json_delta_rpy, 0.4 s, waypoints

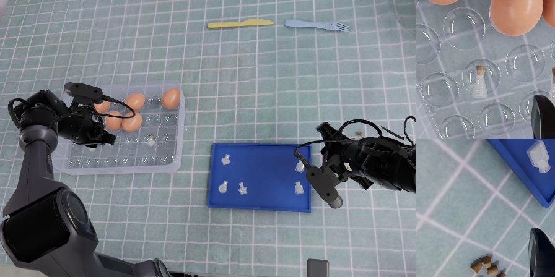R 269 -54 61, 39 30 -87, 65 57 50, 13. L 305 442 91, 17 0 -99, -29 -95 -5, 14. Camera -30 7 863, 38 21 -90, 6 -98 -21

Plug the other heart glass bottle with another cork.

{"right": {"position": {"x": 8.4, "y": -31.2, "z": -12.4}, "rotation": {"roll": -6.2, "pitch": 12.2, "yaw": -19.2}}, "left": {"position": {"x": -4.0, "y": -1.4, "z": -40.3}, "rotation": {"roll": -2.9, "pitch": 3.9, "yaw": -1.7}, "grip": 0.09}}
